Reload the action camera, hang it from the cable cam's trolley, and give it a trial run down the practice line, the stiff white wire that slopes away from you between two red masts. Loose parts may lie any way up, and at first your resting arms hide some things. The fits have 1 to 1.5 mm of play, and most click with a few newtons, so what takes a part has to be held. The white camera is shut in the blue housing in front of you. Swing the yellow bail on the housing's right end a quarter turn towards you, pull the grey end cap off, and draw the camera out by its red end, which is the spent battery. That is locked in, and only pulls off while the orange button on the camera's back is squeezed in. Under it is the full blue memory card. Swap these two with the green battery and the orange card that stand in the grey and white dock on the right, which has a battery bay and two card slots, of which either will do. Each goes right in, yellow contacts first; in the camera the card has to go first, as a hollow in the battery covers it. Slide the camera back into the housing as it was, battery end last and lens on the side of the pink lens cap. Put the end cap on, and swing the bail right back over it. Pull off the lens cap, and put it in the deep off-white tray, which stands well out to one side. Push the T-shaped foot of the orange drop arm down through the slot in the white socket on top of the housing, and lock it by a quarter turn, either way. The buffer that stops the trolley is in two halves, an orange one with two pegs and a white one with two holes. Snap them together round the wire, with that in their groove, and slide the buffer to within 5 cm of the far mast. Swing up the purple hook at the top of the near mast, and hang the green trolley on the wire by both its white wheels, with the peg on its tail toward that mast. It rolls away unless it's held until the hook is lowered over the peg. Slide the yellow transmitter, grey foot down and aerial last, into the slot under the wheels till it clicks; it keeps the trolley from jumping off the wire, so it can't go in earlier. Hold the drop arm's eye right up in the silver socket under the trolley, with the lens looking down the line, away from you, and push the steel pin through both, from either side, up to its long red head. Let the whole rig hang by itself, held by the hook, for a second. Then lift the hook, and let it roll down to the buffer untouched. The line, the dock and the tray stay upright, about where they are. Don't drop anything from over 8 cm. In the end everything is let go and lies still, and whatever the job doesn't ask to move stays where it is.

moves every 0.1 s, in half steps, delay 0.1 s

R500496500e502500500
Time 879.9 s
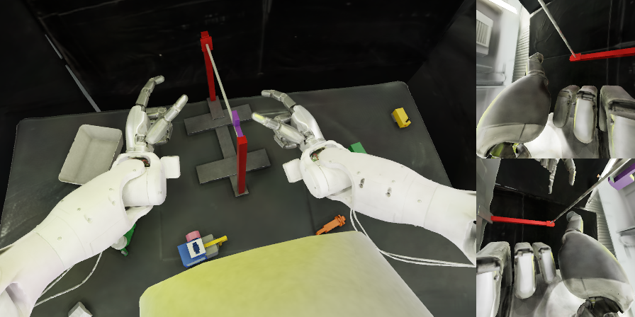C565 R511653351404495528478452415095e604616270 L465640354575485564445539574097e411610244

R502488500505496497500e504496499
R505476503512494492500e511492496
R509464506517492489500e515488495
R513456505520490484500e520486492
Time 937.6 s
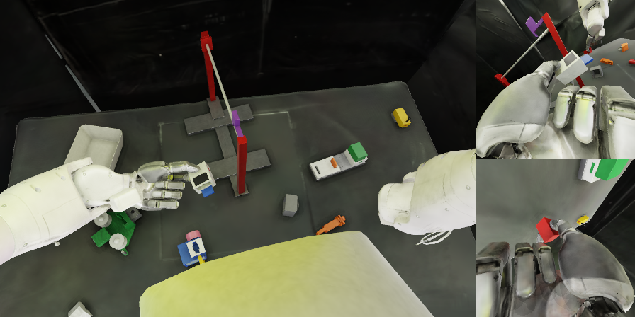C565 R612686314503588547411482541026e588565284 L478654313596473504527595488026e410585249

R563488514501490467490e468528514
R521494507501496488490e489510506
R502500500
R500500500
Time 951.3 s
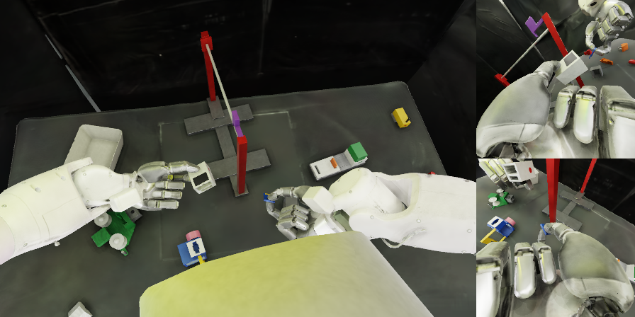C565 R516663303419526552525435572002e622594263 L478654313596473504527595488026e410585249

R547546564454550521500e504542480
R559550566454554523500e505542477
R571552567454558525500e506540475
R580550563458558525500e506536473
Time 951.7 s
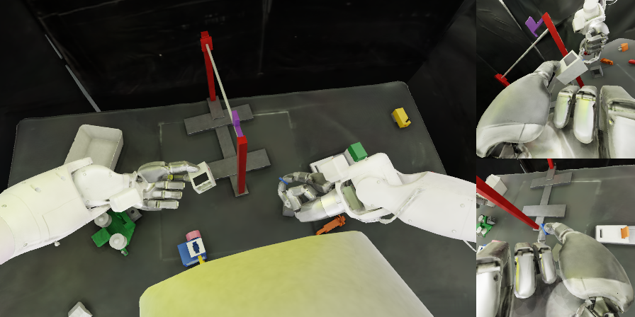C565 R528672318438535570562468572002e623602259 L478654313596473504527595488026e410585249

R584548555464554525500e506532473
R586544548469550522500e506528473
R578536538475542519500e505522477
R562528526482532515500e504514482
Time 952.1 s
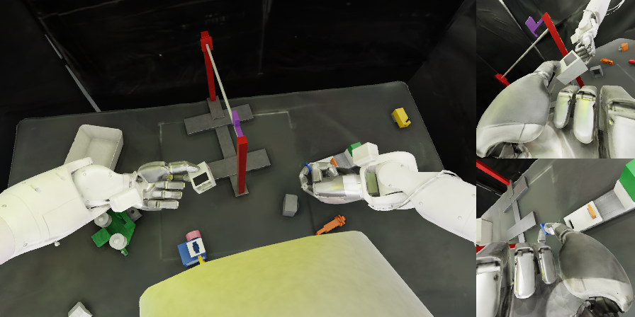C565 R545682330460546579589497546002e624609254 L478654313596473504527595488026e410585249

R538516514490520508500e502508490
R515506505497506503500e501502496
hold
hold
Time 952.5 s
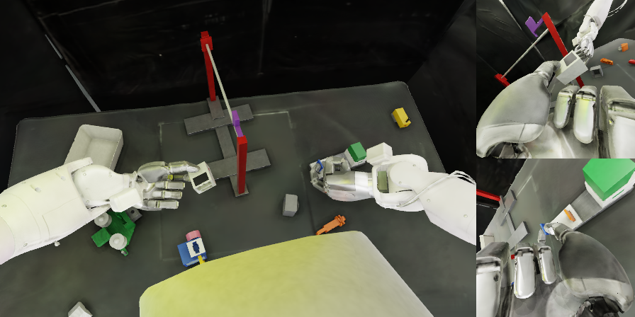C565 R552685332467549581593504536002e625610251 L478654313596473504527595488026e410585249

hold
hold
R500502500
R500506500
R500508500
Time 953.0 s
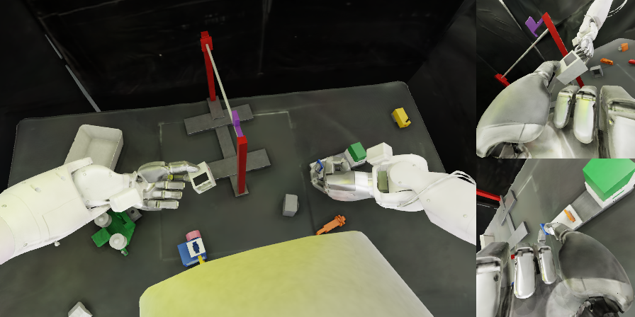C565 R552685332467548581593504536002e624610252 L478654313596473504527595488026e410585249

R500508498502500500500
R500506498
R500506500
R500506500
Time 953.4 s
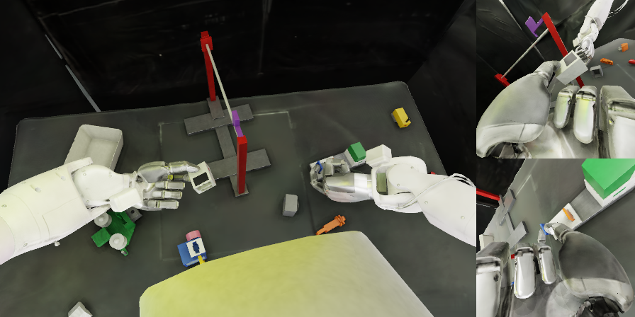C565 R552686332466548581593504536002e624611252 L478654313596473504527595488026e410585249

R500506500
R500506500
R500506500
R502508500
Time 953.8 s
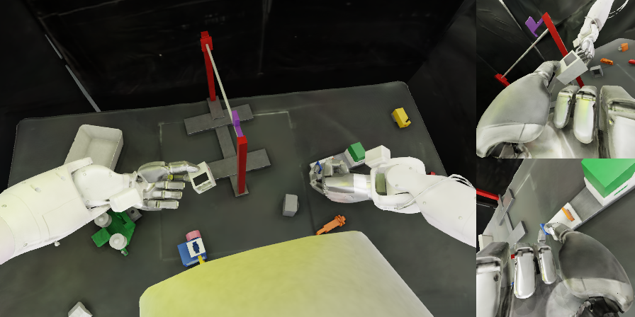C565 R552687332466548581593504536002e624612252 L478654313596473504527595488026e410585249

R500508500
R500508500
R500508500
R500508500
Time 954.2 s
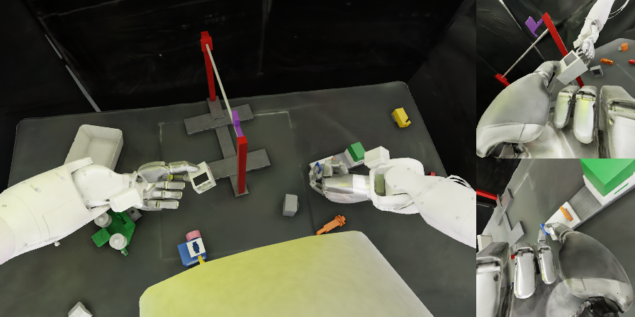C565 R552689332466548581593504536002e623612252 L478654313596473504527595488026e410585249

R500506500
R500506500e497512493
R500508500e497512493
R500510498
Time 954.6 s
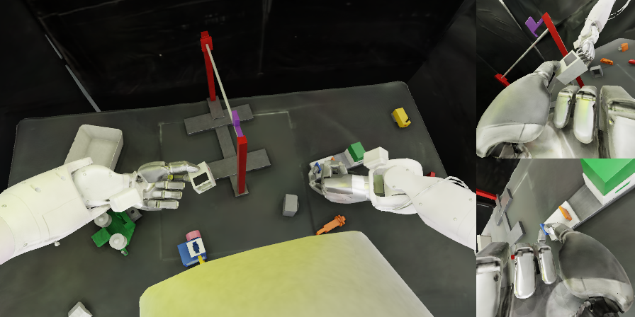C565 R552690333466547581593504536002e623614252 L478654313596473504527595488026e410585249

R500506498
R500506498
R500504498
R500500500
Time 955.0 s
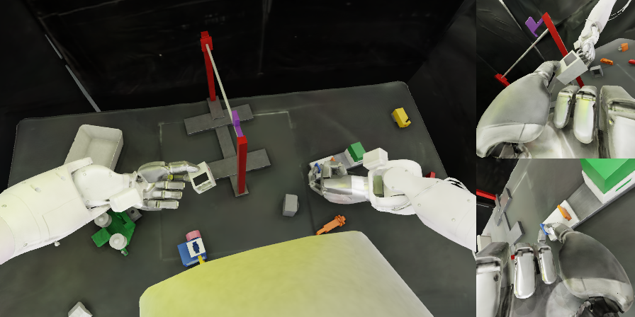C565 R552690333466547582593505536002e622614252 L478654313596473504527595488026e410585249

hold
hold
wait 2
R500500500500500500516
R500500500500500500516
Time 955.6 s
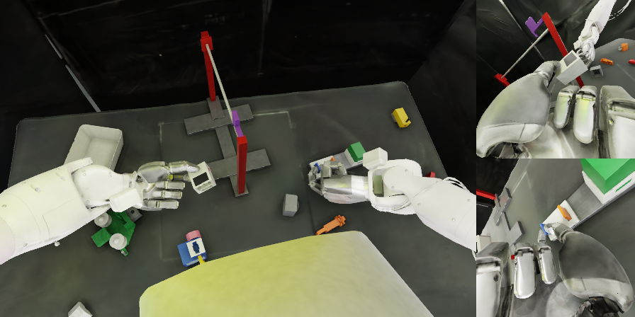C565 R552690333466547581593504536002e622614252 L478654313596473504527595488026e410585249

R500500500500500500511
hold
hold
hold
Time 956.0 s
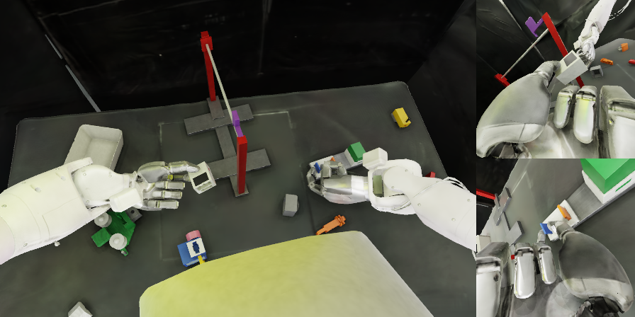C565 R552691333466548581593504536014e623614251 L478654313596473504527595488026e410585249

hold
R504494491
R508490481
R507494487
R517486487
R530474484
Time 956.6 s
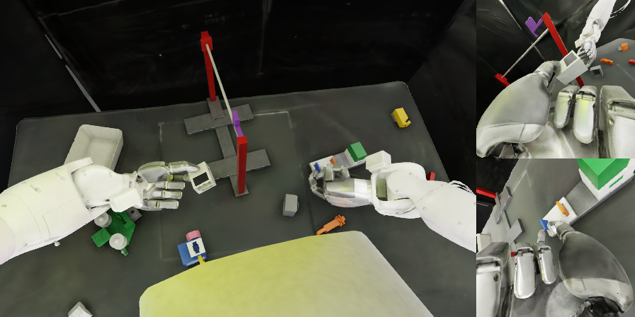C565 R554689330466548581593504536014e625612250 L478654313596473504527595488026e410585249

R550464495
R560460505
R538476506
R510494502
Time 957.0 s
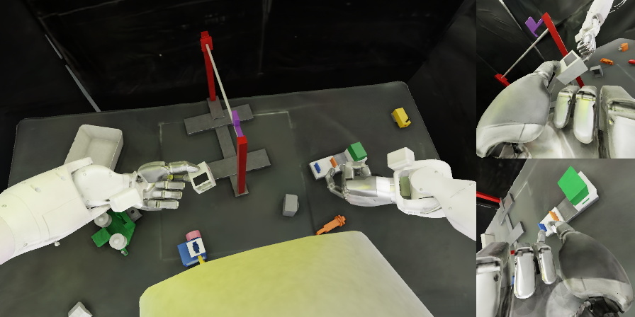C565 R563682329466548581593504536014e629606246 L478654313596473504527595488026e410585249

hold
hold
R505508503499502506500e498508502
R515526507495506515500e489524504
R517532508492506517500e487526505
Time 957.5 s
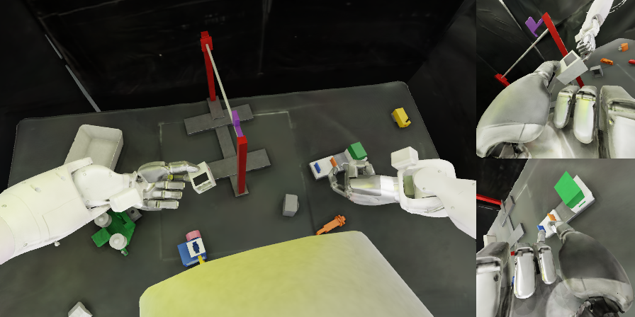C565 R565683330466547581594508534014e629606246 L478654313596473504527595488026e410585249

R508518502496502509500e493514505
R500504500
hold
hold
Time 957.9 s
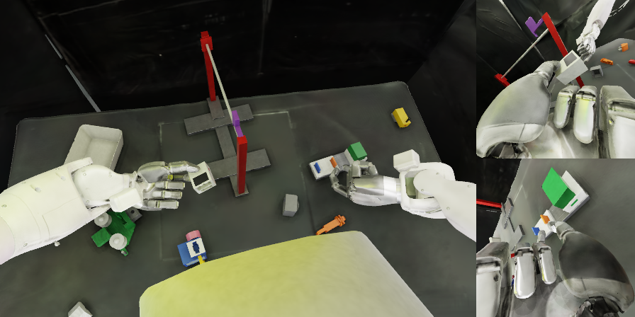C565 R566686330465547581593514533014e627609247 L478654313596473504527595488026e410585249

hold
R498504508
R495508515
R490510516
R492510519
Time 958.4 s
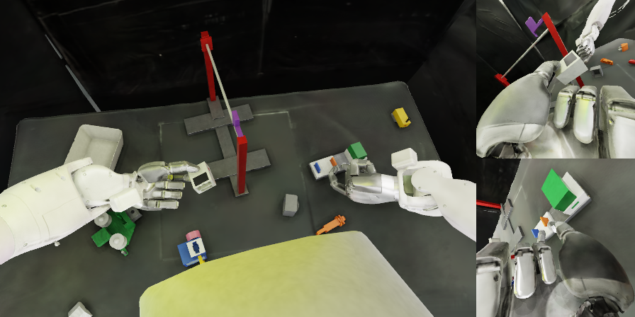C565 R566688332465547581593514533014e626611248 L478654313596473504527595488026e410585249

R492510519
R490510518
R493508515
R496506509
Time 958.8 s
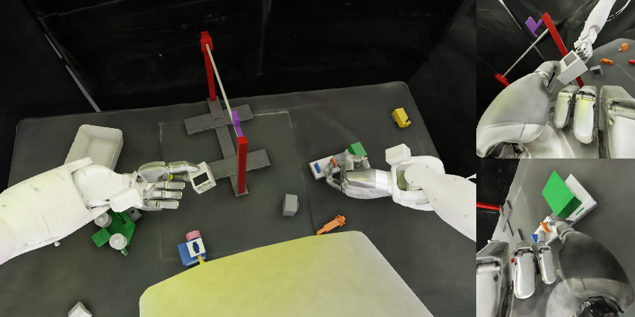C565 R564690336465547581593514533014e623614250 L478654313596473504527595488026e410585249

R497502503500500500485
R498500502500500500485
hold
hold
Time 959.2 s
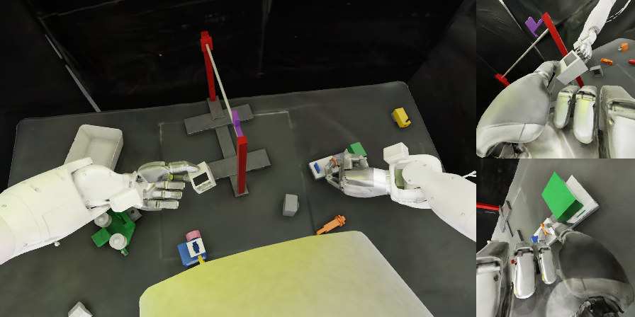C565 R563690337465547581593514533002e623614251 L478654313596473504527595488026e410585249

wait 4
R500492500
R500482500
R502478500
R502478498
R500478498
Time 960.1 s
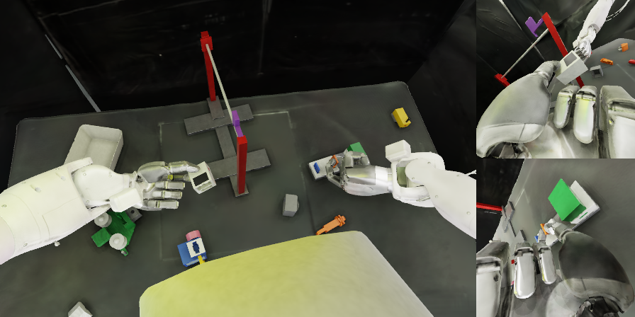C565 R563687337465547581593514533002e624613250 L478654313596473504527595488026e410585249

R500478500
R502448500
R502418500
R504448501
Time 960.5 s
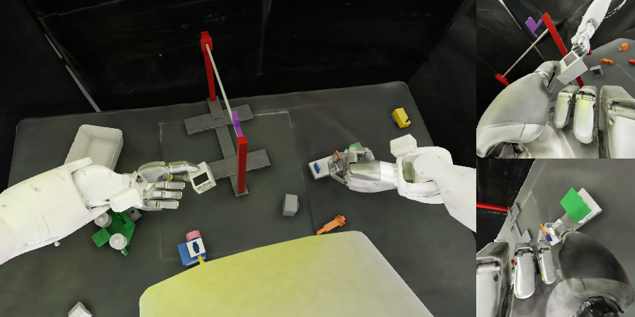C565 R563678337464547581593515533002e626609249 L478654313596473504527595488026e410585249

R504486501
hold
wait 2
R485500495501496496500e499500504
R445498480506480491500e493500513
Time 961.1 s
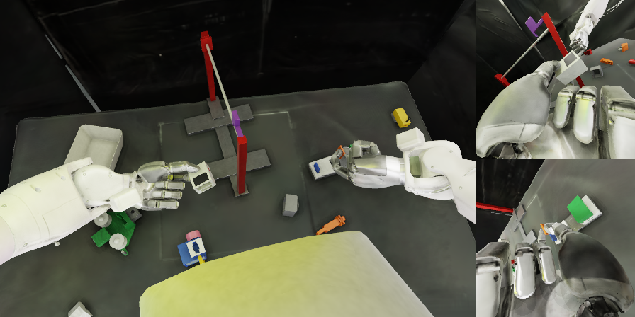C565 R563673337464547581593514533002e628606248 L478654313596473504527595488026e410585249

R396494459516460483500e486502526
R362486439526444477500e480498536
R346476425535436473500e475492548
R349468414546430469500e470486553
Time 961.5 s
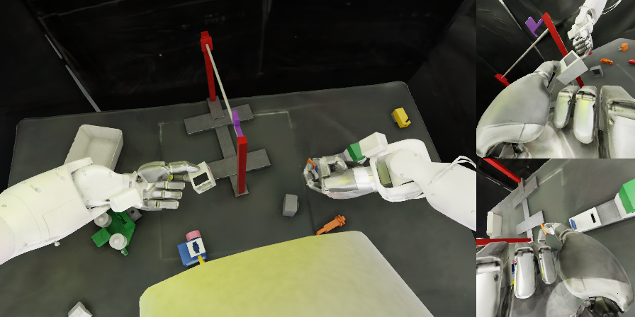C565 R539672326446543572578494562002e625605254 L478654313596473504527595488026e410585249

R363462408554428469500e468478554
R385458409557432472500e468470552
R408458414556438478500e469464546
R432464428549448482500e473464537
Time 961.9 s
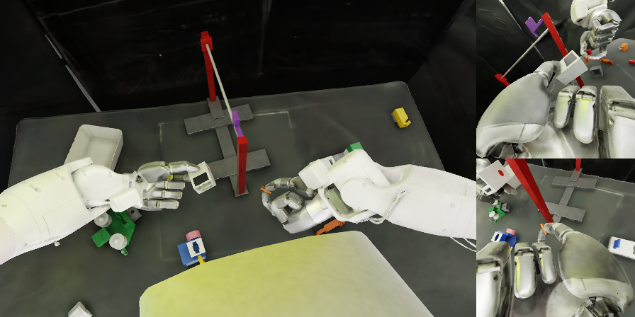C565 R512664306421533552533451581002e619600265 L478654313596473504527595488026e410585249

R455472445539462488500e479470528
R477482466524476495500e489480514
R492492488509492498500e497492505
hold
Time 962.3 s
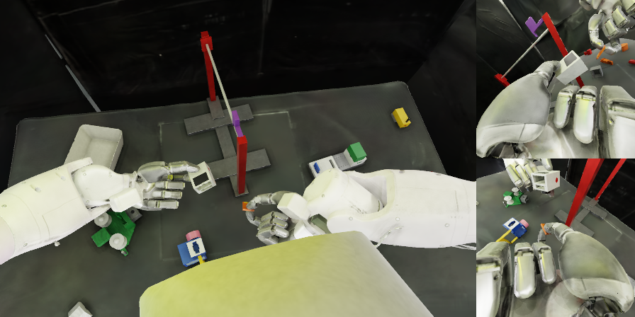C565 R504660295413528539510431572002e615595270 L478654313596473504527595488026e410585249

hold
hold
hold
R488496499506492499500e490494510
R461488502526474493500e464478535
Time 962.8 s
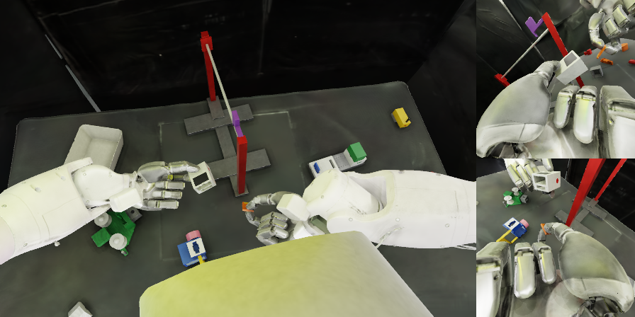C565 R504659295412528539509430571002e613594271 L478654313596473504527595488026e410585249

R434476504548456486500e432456557
R423470504564446479500e410434564
R431470507569444476500e404420555
R446476511560452476500e414424536
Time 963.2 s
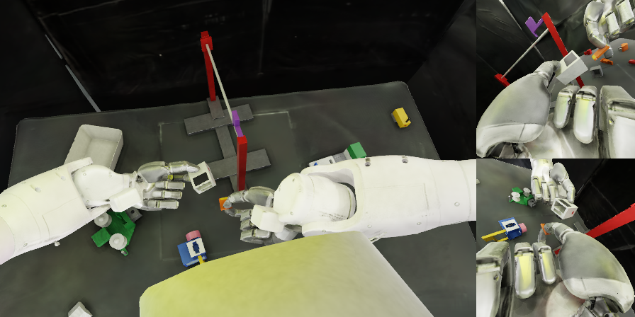C565 R491655296406528519481410539002e601585281 L478654313596473504527595488026e410585249

R468484507538470484500e443448518
R487494503515488495500e478478505
hold
hold
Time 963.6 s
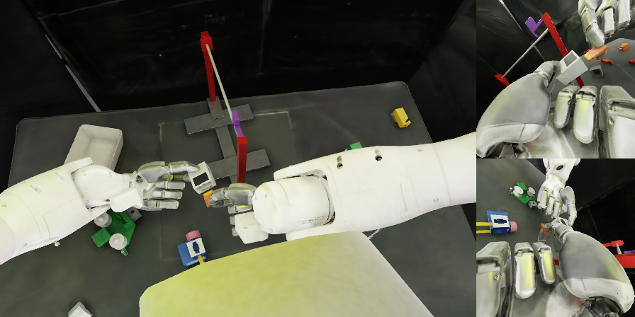C565 R485653297406533509468406512002e590575285 L478654313596473504527595488026e410585249

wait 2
R500500502
R499500506498498498500
R497502505e481476502
R497500505e479474502
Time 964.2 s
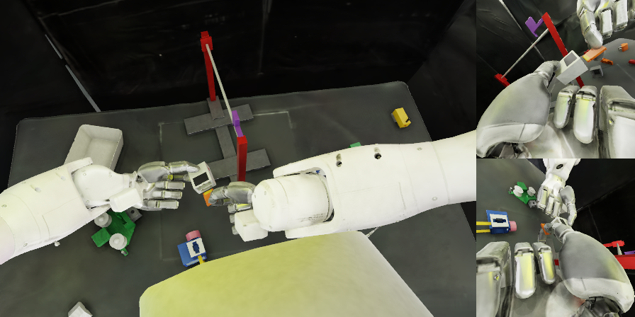C565 R485653298406534508467406512002e590574285 L478654313596473504527595488026e410585249

R497500505
R499502506
R499502504
R497502503e485484501
